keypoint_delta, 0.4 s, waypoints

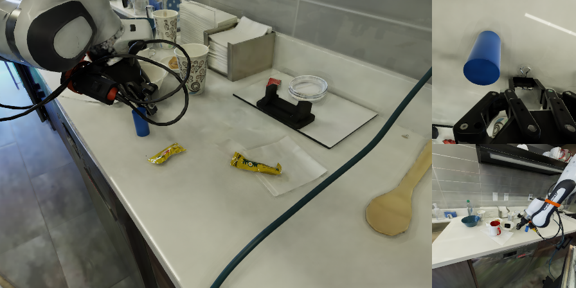R -172 367 601, 19 93 30, -83 -1 56, 32. Camera 387, -1 63 78, 100 1 0

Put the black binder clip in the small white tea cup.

R502447507473500517526500481
